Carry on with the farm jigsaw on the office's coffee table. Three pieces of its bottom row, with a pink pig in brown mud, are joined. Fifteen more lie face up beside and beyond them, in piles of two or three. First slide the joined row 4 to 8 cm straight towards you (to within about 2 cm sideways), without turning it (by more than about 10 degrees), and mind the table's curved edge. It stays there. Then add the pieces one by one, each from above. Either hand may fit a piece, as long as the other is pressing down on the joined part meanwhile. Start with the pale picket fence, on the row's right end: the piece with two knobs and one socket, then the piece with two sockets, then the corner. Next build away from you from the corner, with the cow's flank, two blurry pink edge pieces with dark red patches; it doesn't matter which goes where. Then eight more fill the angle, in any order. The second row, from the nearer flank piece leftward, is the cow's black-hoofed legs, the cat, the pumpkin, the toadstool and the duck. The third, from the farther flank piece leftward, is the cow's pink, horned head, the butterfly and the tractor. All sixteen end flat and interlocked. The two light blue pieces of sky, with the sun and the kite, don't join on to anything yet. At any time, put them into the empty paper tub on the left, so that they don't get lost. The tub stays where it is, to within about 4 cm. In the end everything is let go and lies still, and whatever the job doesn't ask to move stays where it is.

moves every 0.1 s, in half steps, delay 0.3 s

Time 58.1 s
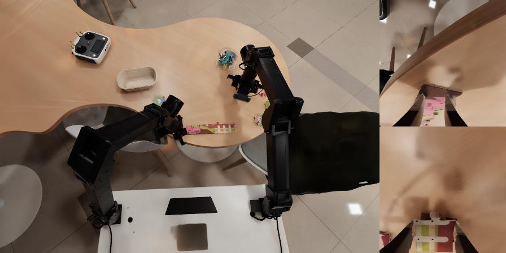C567 R564696378500600500408500539043 L495699331532594512464500593023

R481486364503546503500
R485496374505548504500
R483506408503548503500
R478508442501548504500
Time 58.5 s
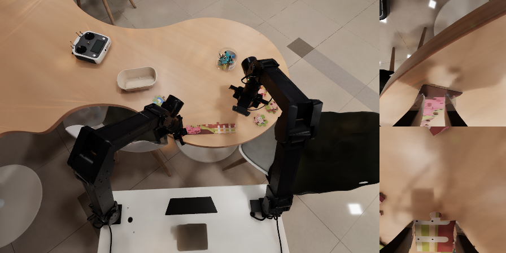C567 R563692354501600498418502558043 L495699331532594512464500593023

R476514475501550504500
R475516485499550504500
R479516492499550502500
R483514493499548502500
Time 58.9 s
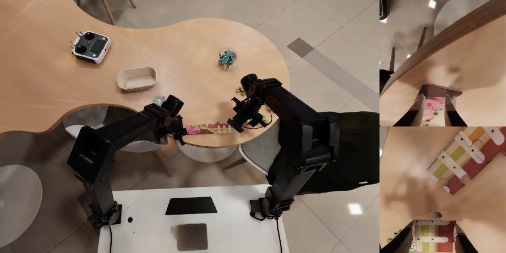C567 R561693340500600499439501579043 L495699331532594512464500593023

R488512492499548502500
R491512494499548502500
R491510494499546502500
R491508494499544502500
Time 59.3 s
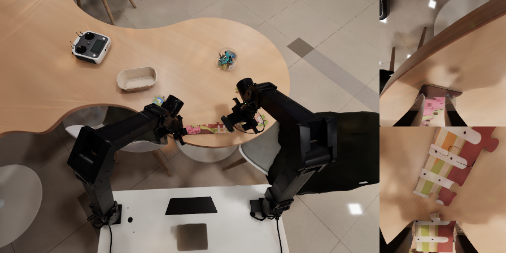C567 R559696338500600499465501594043 L495699331532594512464500593023

R493508494499534502500
R493508494499524502500
R495506496499512502500
R494502498
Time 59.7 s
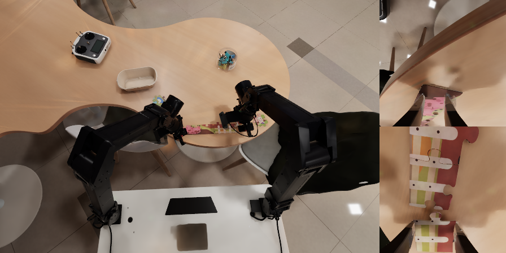C567 R558697336499600499493501600043 L495699331532594512464500593023

R494502500
R494502500
R496502501
R496502499
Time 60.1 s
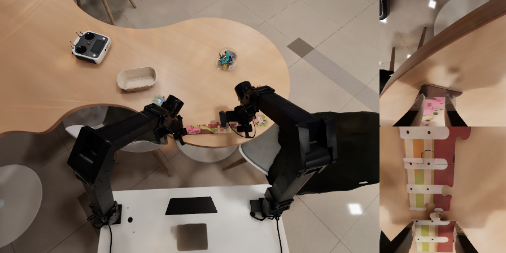C567 R558697336499600499497501600043 L495699331532594512464500593023

R496502499
hold
hold
hold
hold
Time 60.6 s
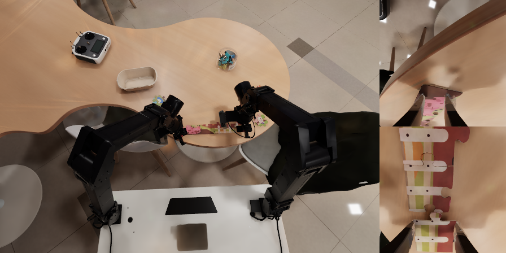C567 R558697336499600499497501600043 L495699331532594512464500593023

R499504496
R498508493
R498508493
R497504495
R499502496
hold
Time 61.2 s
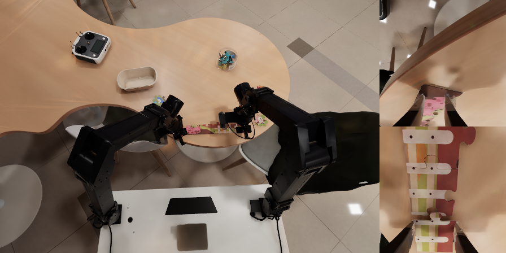C567 R557699335499600498496501600043 L495699331532594512464500593023

hold
hold
hold
hold
